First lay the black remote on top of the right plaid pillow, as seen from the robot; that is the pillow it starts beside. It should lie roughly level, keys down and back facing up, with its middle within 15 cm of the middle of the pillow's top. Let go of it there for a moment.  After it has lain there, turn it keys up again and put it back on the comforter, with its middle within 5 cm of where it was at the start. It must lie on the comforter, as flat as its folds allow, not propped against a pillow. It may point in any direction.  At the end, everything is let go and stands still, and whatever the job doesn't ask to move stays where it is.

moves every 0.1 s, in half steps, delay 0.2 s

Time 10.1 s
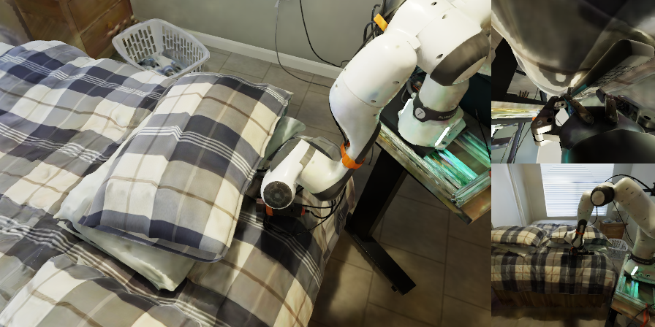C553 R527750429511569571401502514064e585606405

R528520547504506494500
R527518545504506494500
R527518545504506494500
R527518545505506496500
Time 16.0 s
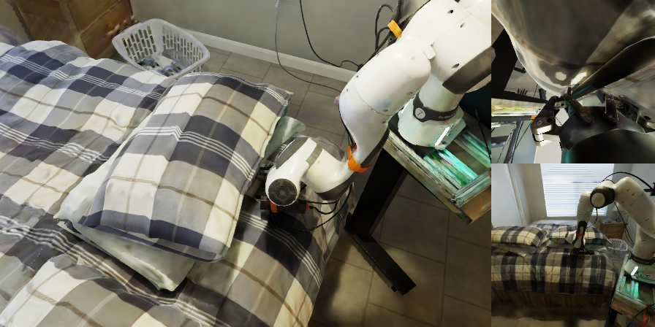C553 R529749431510569571401503512064e590606400

R475490483
R476492487
R481492491506498499500
R485492496508498498500
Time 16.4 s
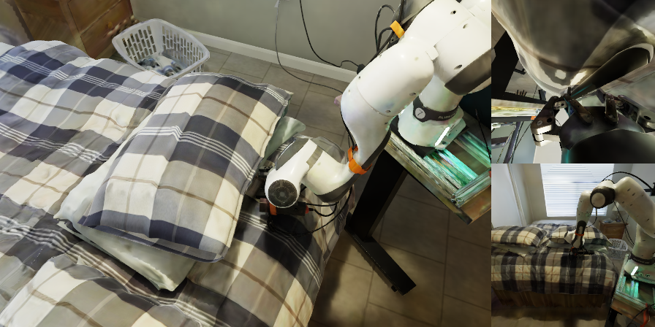C553 R527749428510570570401502511064e591606399

R486494498508498498500
R486494498508498498500
R486492498508500498500
R486494498505500498500
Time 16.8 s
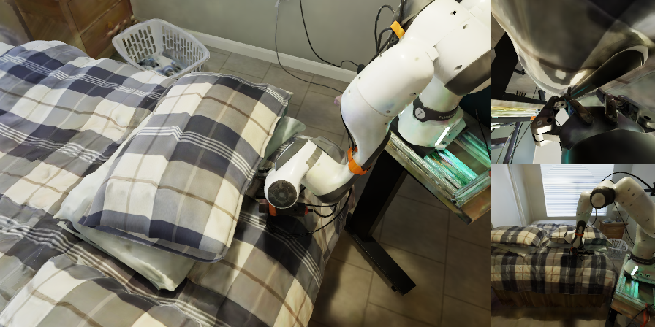C553 R527749428509570571401502511064e591607399

R488496499
R492498502
R495498502
hold
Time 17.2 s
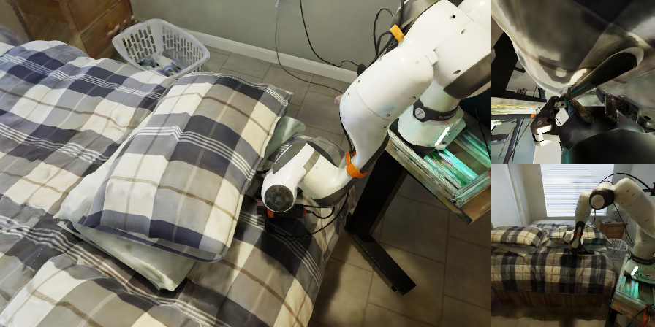C553 R526748427510568572401503511064e590608398

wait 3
R506494499
R512488497
R517486494
R524484491
R531486490
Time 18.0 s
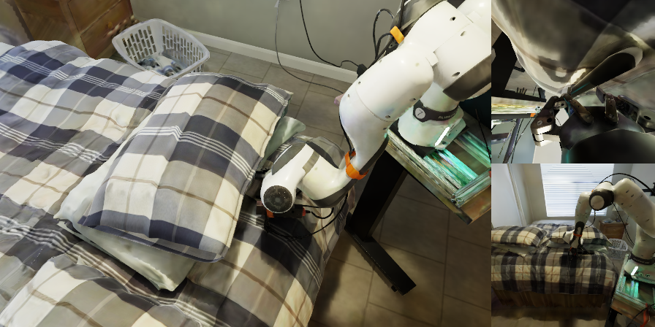C553 R525748427510568573401503511064e591608398

R537488490
R541488492e526476495
R543488493e526476495
R541488494
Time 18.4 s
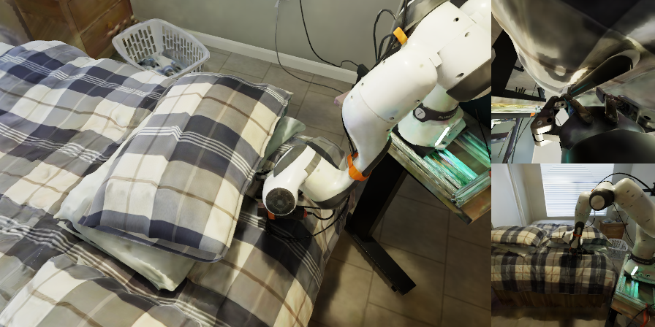C553 R526747426509568573401503510064e592608397

R540490495
R534490498
R529490502
R526490504
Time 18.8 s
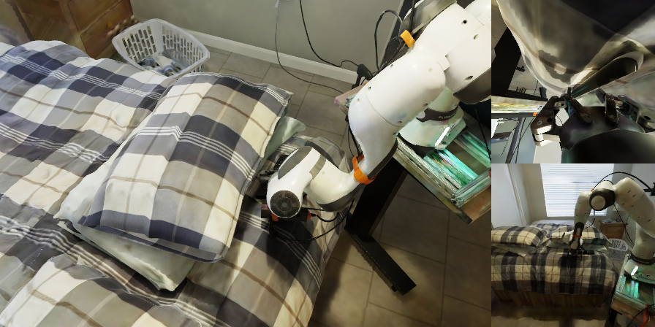C553 R529747425509567574401503510064e594608395

R526490504
R525492502
R527492501
R523492498
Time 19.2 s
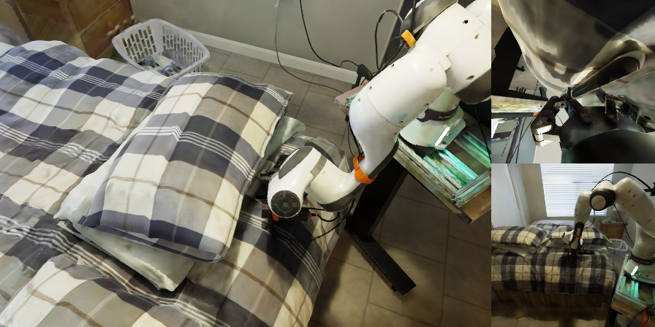C553 R529747425509567574401503510064e595607395

R516496497
R509500496
R503504497
R498506496
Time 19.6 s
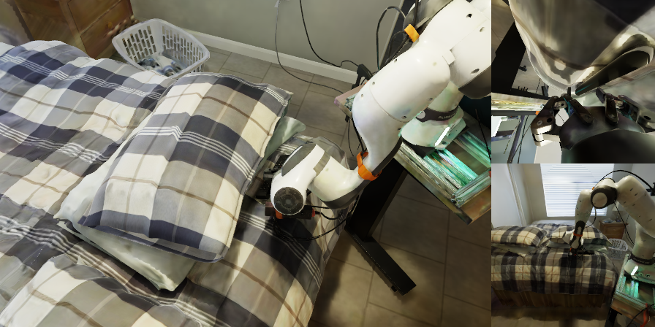C553 R532745425511568573401504511064e595605396

R497508497
R495508498
R496506500
R495506502
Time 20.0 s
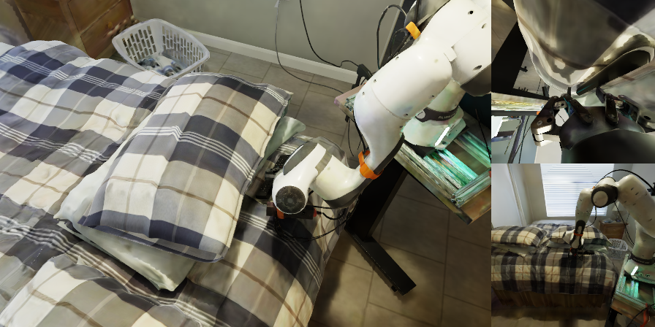C553 R533745425510568572401504511064e596604397

R495504502
R495504504
R495504504
R495504502
R496504502
R496502500
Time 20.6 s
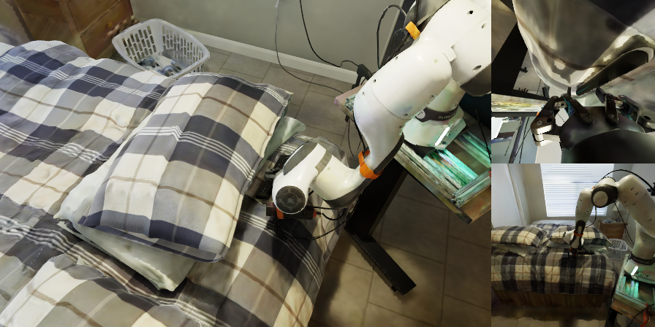C553 R532745425510569572401503511064e596604397

R496502500
R495500498
R495500498
R495500498
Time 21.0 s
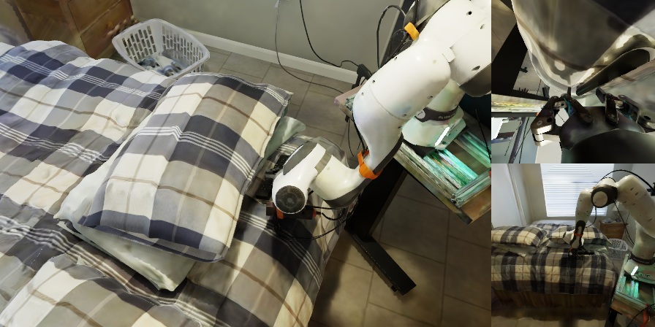C553 R533746425511568572401503511064e595605397

R495498498
R496498500
hold
hold
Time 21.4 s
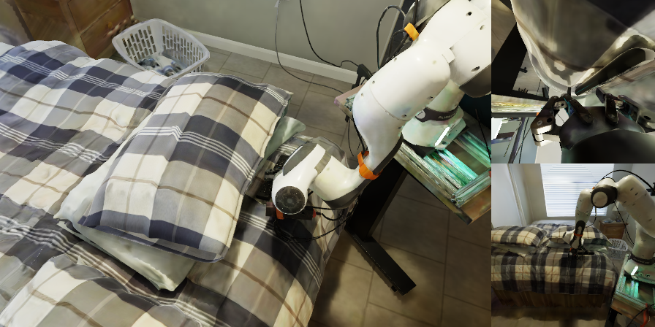C553 R532746425510569572401503511064e595605396

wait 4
R497496497501498502500
R490492493502496504500
R474498487502496504500
R463502482
R454508481
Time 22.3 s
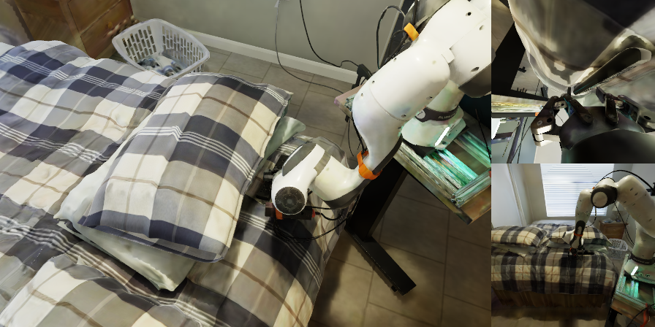C553 R530746424509568572400502510064e595605396

R450512483
R459516488
R469518490
R483518492
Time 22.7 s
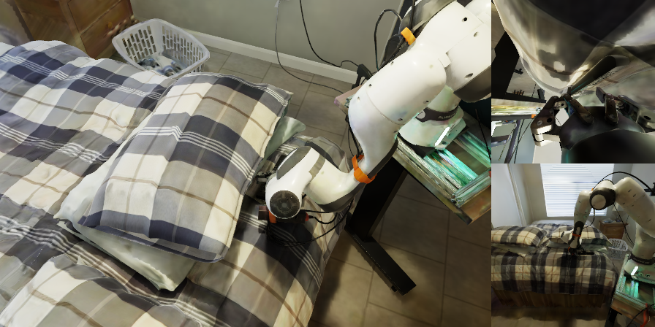C553 R524747422506569572400499509064e593608396

R491518491e498528486
R498516495e502520486
R504514498
R509514500
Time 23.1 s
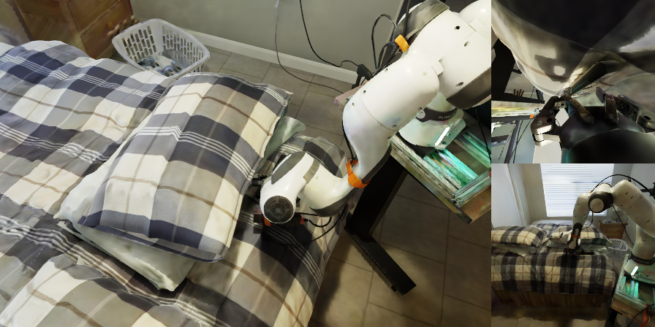C553 R522748421507567573400500509064e592611395

R513514505
R516514506
R521514508
R525512511
R526510513
R521508508
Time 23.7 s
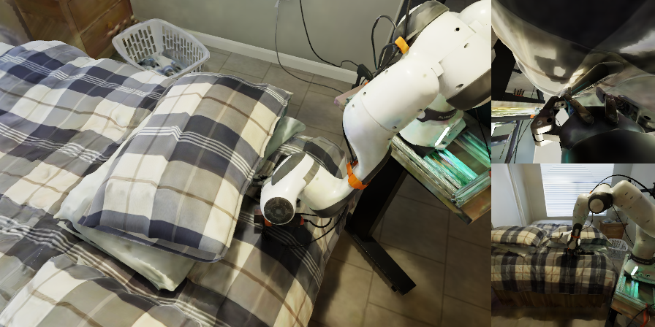C553 R523749422507567574400500509064e592611395

R518504505
R514502502
R514502502
R514502502
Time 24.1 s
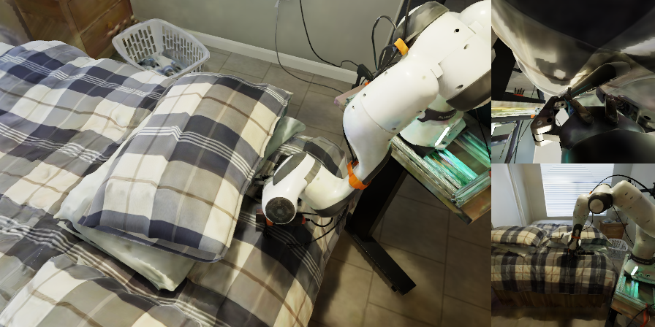C553 R524749423507567574400501509064e592612395

R514502502
R516502501
R515500500
R513500499
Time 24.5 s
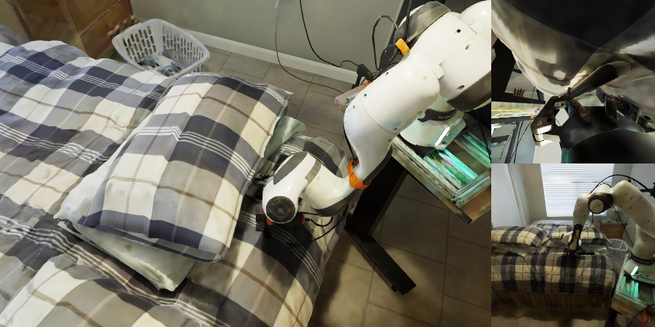C553 R524750423507567574400500509064e593612394

R512500497
R509500496
R509500496
R507500497
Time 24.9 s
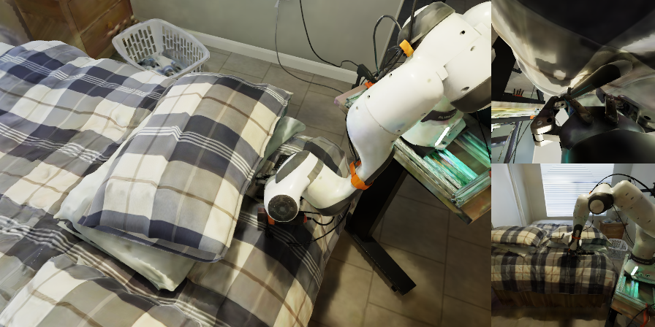C553 R525750423506568573400500509064e594611393

R507500490
R506500484
R505500478
R505500473
R505500472
R506498469
R503498468
R502498471
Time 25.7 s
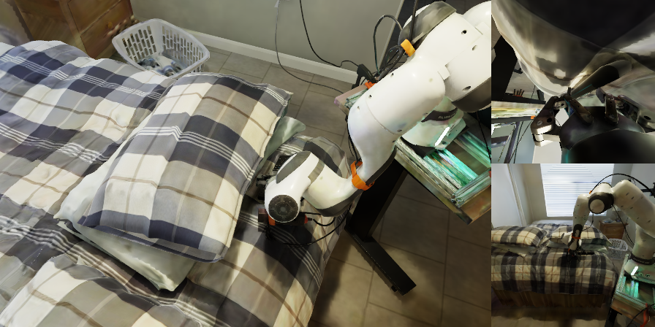C553 R525749422506568573400500508064e594611393

R500498476
R500498480
R498498481
R498498481
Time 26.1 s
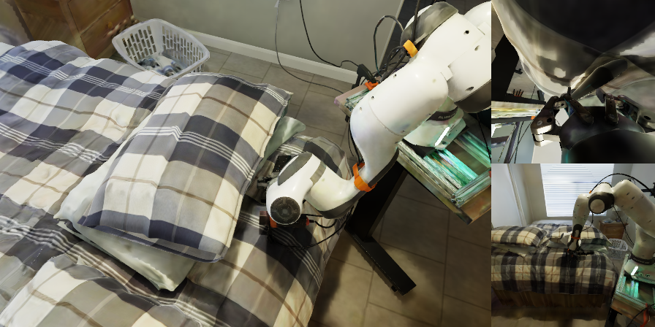C553 R526749420506569573400501508064e595611393

R499498483
R497500488
R496500495
R492500502
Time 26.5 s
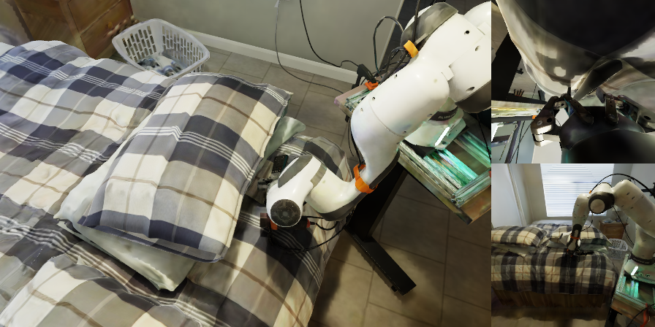C553 R527749418507568573400502508064e595611393

R490500507
R490502507
R490500507
R494500505
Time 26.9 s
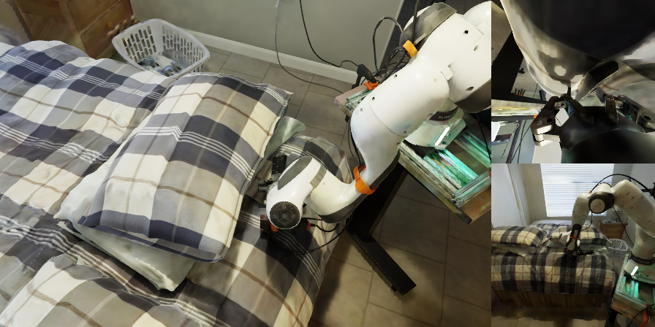C553 R526749417508569572400502509064e595611393

R495500502
R498498501
hold
hold
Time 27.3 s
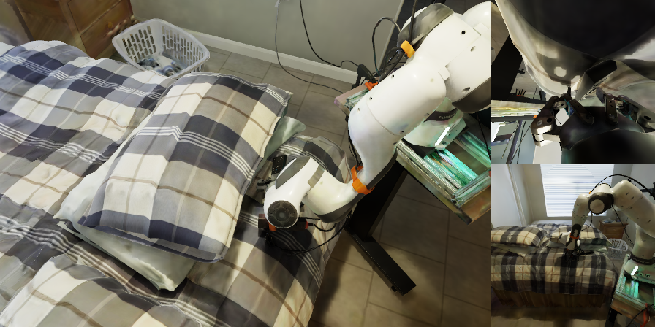C553 R526750418508568572400502509064e594612393

hold
R496498502
R493496503
R490498507
R488498508
R489498509
R489498509
R491498509
R491498509
R491498509
R493498508
R495500504
hold
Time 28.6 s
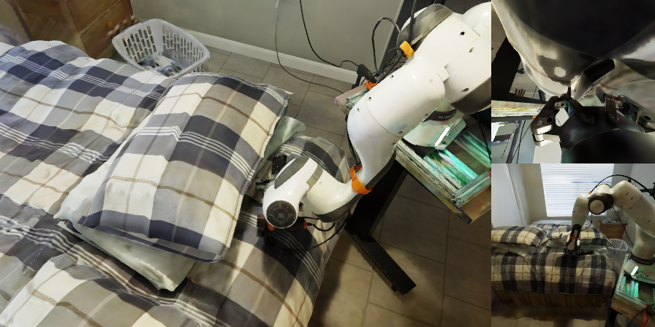C553 R525749419508568573400501509064e594612393

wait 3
R500502500498502496500
R503504501498504490500
R503510503498504490500
R505516502498504490500
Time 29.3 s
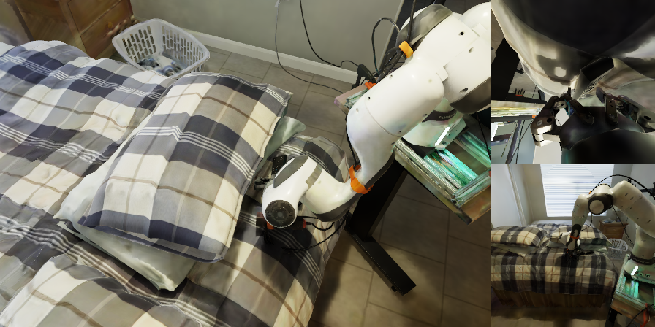C553 R524749419508568573400501509064e593612393

R508516498498504492500
R509518496497504493495
R511518495497502493495
R511516495497504493500
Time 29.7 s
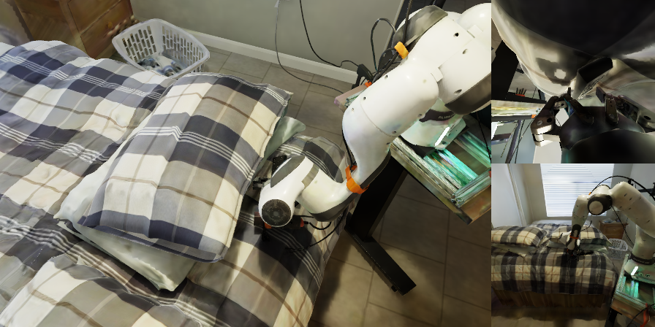C553 R523750420509567573401502510063e592614394

R511512495497504493500
R510510493498504495500
R510506493496504495500
R512506492496504495500
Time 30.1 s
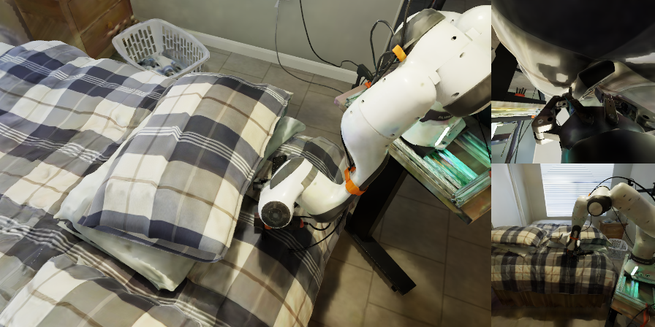C553 R523752421509567574401503510059e591615393

R512504492495504494500
R510504493498502495500
R508502494
R508502494
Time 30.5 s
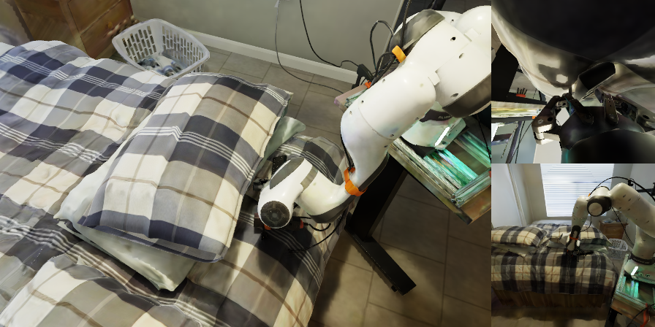C553 R524752420511568573401504511059e591615394

R507502497
R507502497
R507502497
R506502499
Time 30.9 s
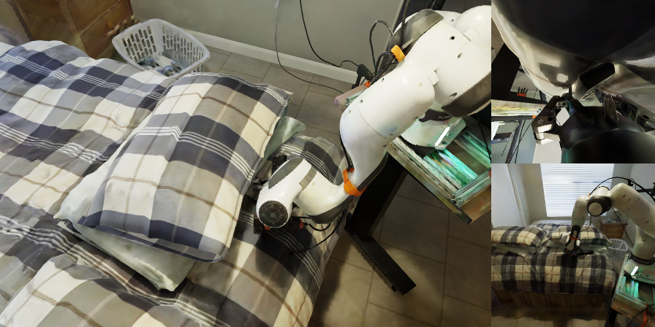C553 R524752420512568573401505511059e591615394

R506502499499500498494
R506502499499500498494
R508500498
R506500499
R509496500
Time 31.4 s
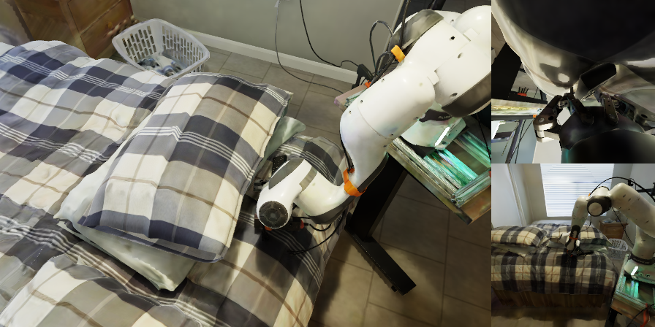C553 R525752420512568573401506511053e591615394

R511492499
R514488498
R517486499
R519482498
R522478499
R522478499
R522478499
R522480499
R520482500
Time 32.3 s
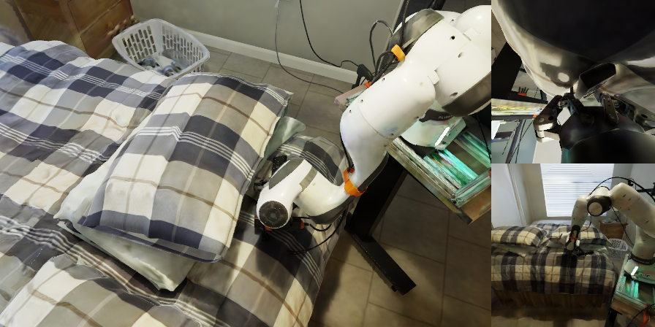C553 R525752419512568573401506511053e591615394

R521482502
R521482502
R521482502
R519482502
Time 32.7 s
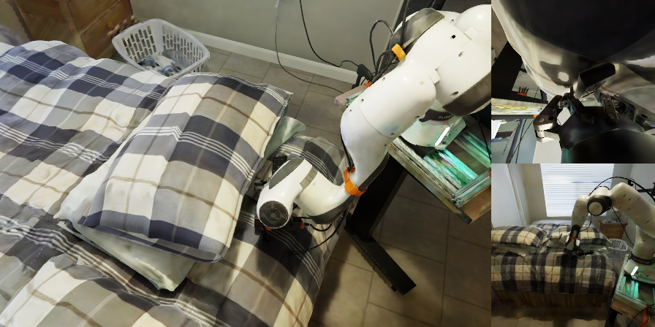C553 R525751419512568572401506511053e591614394

R512486501
R505488502498498496500
R500492500499498494500
R496494502499498494500
R496494502499500494500
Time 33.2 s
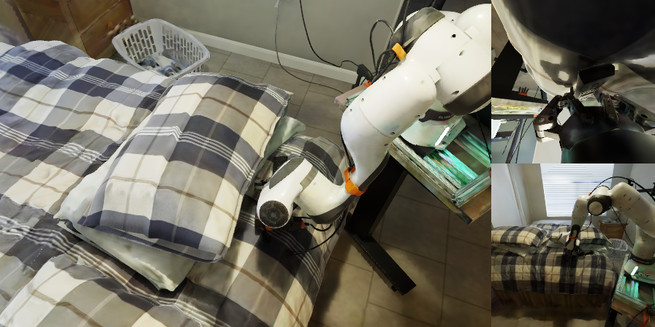C553 R525751419513568572401507511053e591614394

R498494501499500494500
R501492502499500494500
R503492503
R505492502
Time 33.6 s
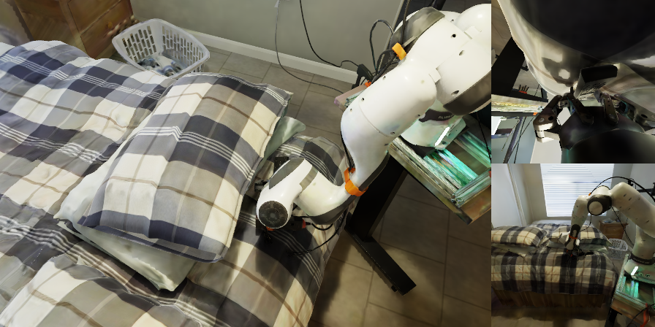C553 R526751419514567573401510510053e591614394

R507492501
R507492501
R505492502
R505492502
R505494502
R505494502
R505494502
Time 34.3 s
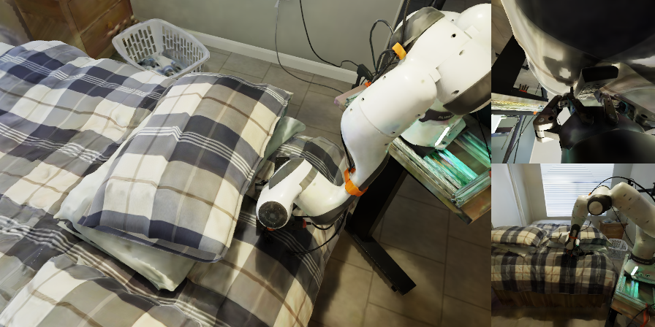C553 R526750419514567573401510510053e591614394

R503496503
R500498504
R498498505
R495498504
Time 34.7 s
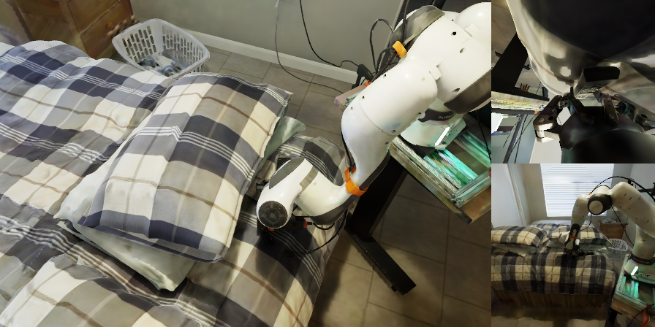C553 R527750418516567572401512511053e591613394

R494498505
R493500503
R493500503
R492500502
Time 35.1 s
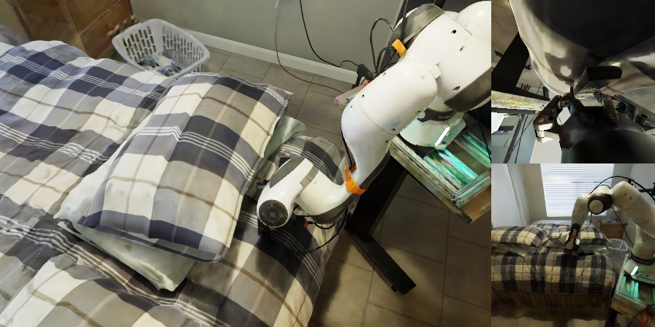C553 R528750419516567572401512511053e591613395

R492500502
R492500502
R492500502
R492500502
R492500502
R494498501
R495498502
R496498502
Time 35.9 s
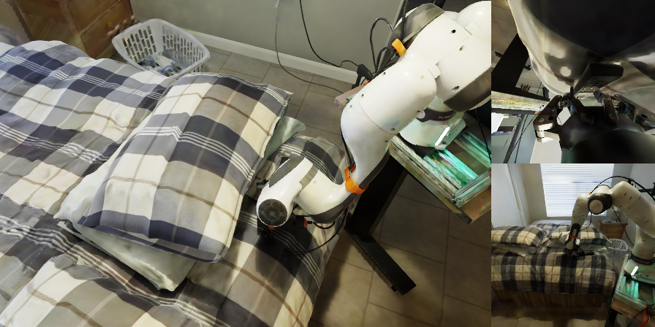C553 R527750419516568572401512511053e591613395

hold
hold
hold
hold
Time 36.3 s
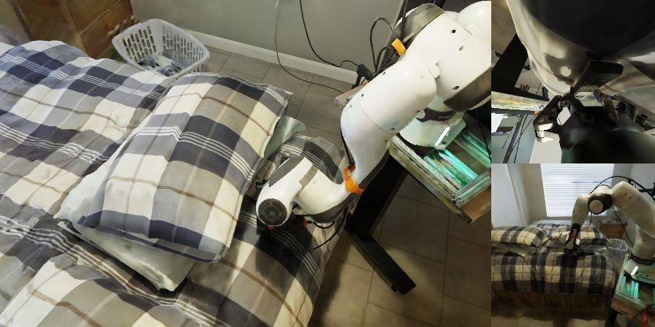C553 R527750419515568572401511510053e591613395

R500502500500502500500
R502506499
R501508497
R501510497
R501510497
R501510497
R501510497
R501510497
R501510497
R501510497
R501510497
R500508496
R500506496
R500506496
R500506496
R501506497
R503506497
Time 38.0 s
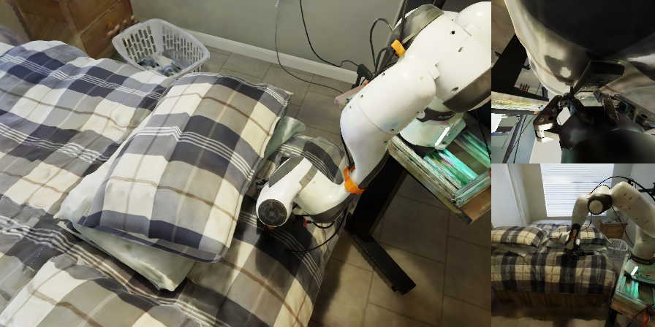C553 R527750419515567572401511511053e591613395

R503504497
R504504498
R505504498
R505504498500502500460
R505504498500502500460
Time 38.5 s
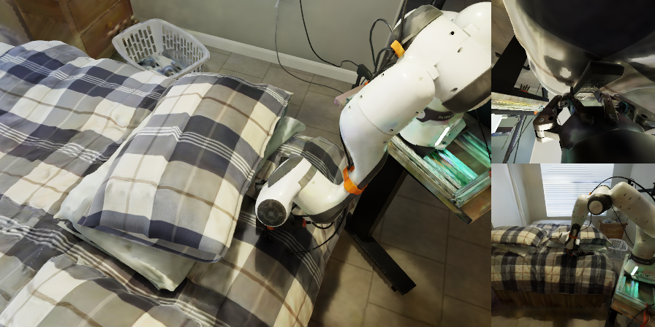C553 R526750419515568572401511511053e591613395

R505504498500502500460
R505504498500502500460
R504504498500502500460
R505504498
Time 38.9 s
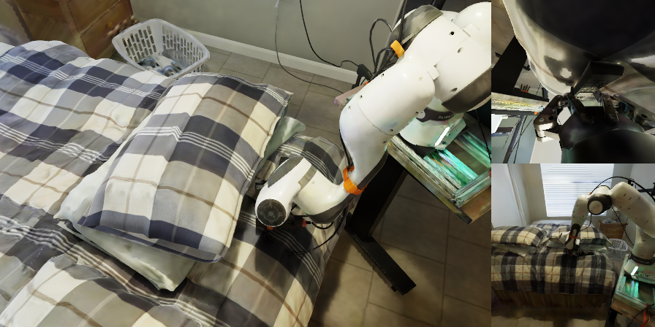C553 R526750419516568572401511511051e591613395

R504504498
R505504498
R504504498
R505504498
R504504498
R505504498
R504504498
R505504498
R505504498
R504504498
R504504498
R509488496
R515472493
R527452488
R541432484500500500490
R557404476500494500490
R571378477502490499490
R572350480503482501490
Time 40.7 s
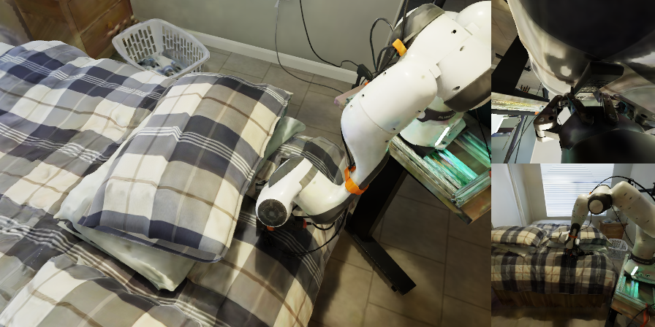C553 R528748416515569571401511510051e593610395

R556370497505484502490
R553360505505478502490
R544350510505470502490
R537334509504462505490
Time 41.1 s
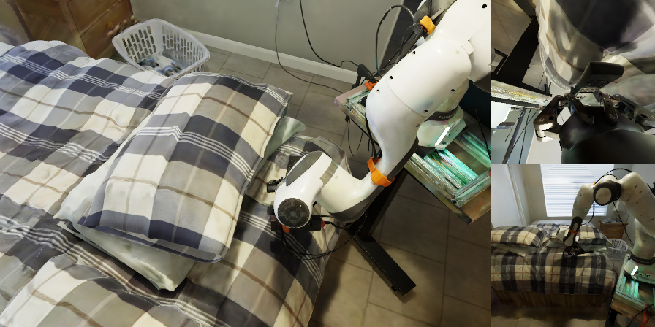C553 R534734409510569571401511503051e602598397

R534364513503470503490
R521362512502468504490
R502358519503464501490
R475348522503456503490
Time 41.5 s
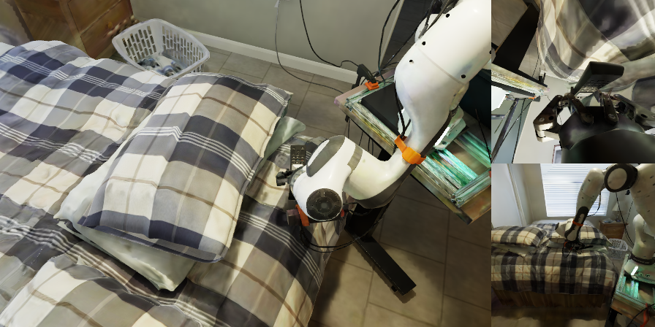C553 R536717407497569572401509488051e610586404

R460340523503450501490
R449340523502448499490
R444344526502446499490
R434362528502448499490
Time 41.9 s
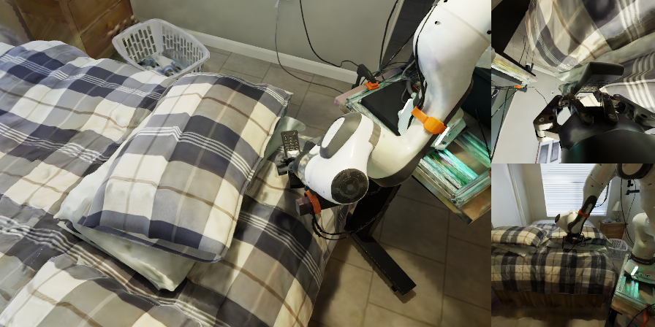C553 R527698406479568570406505467051e615576415

R426380530502448499490
R421418529502454499490
R418450528502460499490
R418472528502464499490
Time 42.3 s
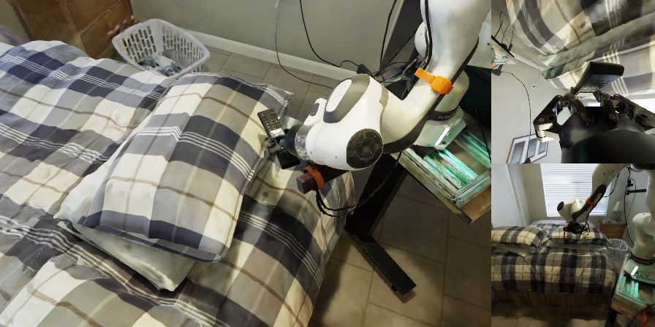C553 R514680407463567564416504447051e618570427

R414486528504466498490
R409488526504468498490
R402490527504468500490
R423488520507476501490
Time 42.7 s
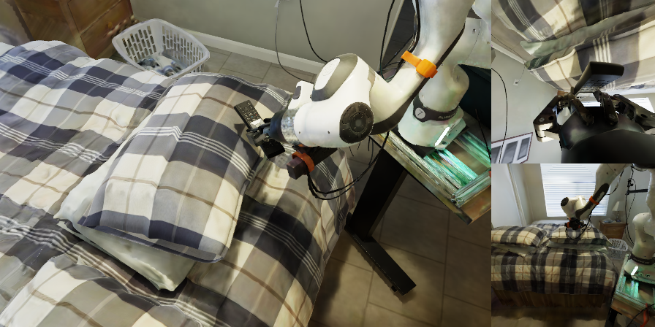C553 R502677410454569557424503435051e617569430

R420488517507476501490
R414490515508474503490
R399488515508470503490
R395492521508472503490
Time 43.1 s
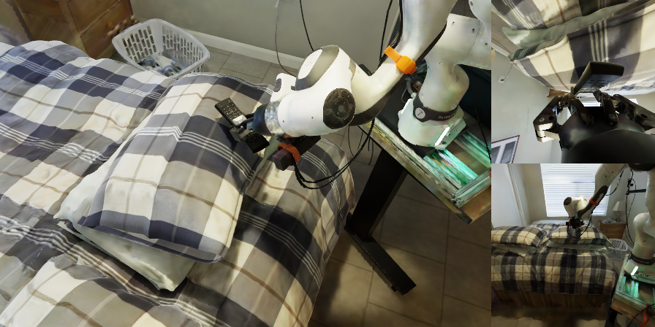C553 R492677412449569552430502428051e613571429

R403494523508474503490
R415494521508478503490
R431494516508480503490
R444496512508484503490
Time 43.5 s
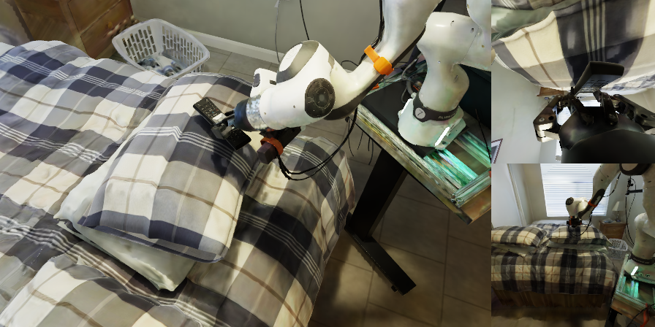C553 R479678414443568546438501422051e609574426

R454498510507486501490
R461498511507488501490
R467498510507490501490
R472498511507490501490
